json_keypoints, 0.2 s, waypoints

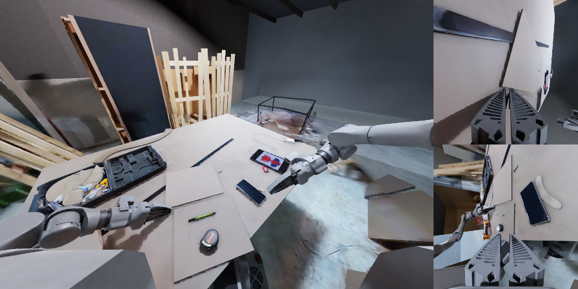R 227 -213 146, -25 83 -50, 14 -48 -86, 23. L 212 269 16, 48 -59 -65, 41 -51 76, 9. Base. Camera -114 28 612, 84 0 -55, 0 -100 -1
{"right": {"points": [256.9, -312.4, 206.3, 224.1, -202.7, 164.3, 230.2, -223.6, 127.2]}, "left": {"points": [154.6, 339.9, 94.4, 217.5, 261.8, 26.9, 205.8, 276.4, 5.2]}, "base": [0.0, 0.0, 0.000]}

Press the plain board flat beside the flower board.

{"right": {"points": [256.8, -312.4, 206.1, 223.9, -202.7, 164.3, 230.1, -223.8, 126.7]}, "left": {"points": [154.2, 339.9, 94.4, 217.3, 261.7, 27.2, 205.2, 276.7, 4.8]}}
